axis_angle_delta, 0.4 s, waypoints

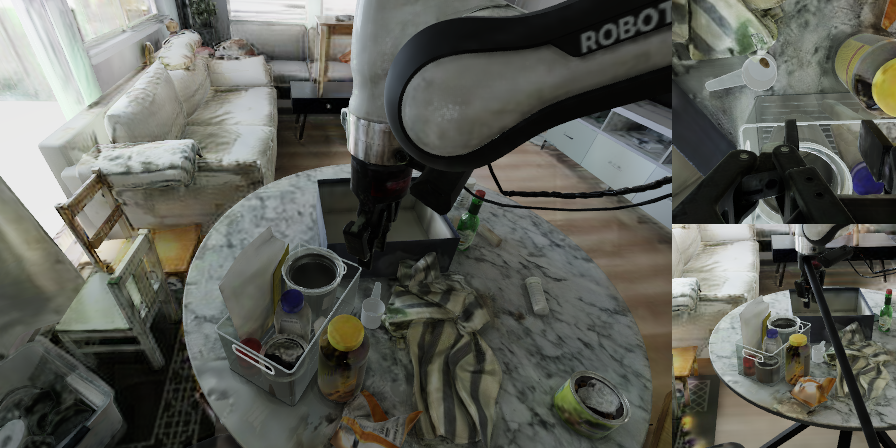R 596 144 246, -3 -4 -100, -31 95 -3, 44. Camera 370 431 585, 58 -53 -62, -65 -76 5

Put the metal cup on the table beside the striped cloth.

position: 8.3 2.3 -1.8; rotation: 0.29 -0.18 0.94 7.5; gripper: 4.4
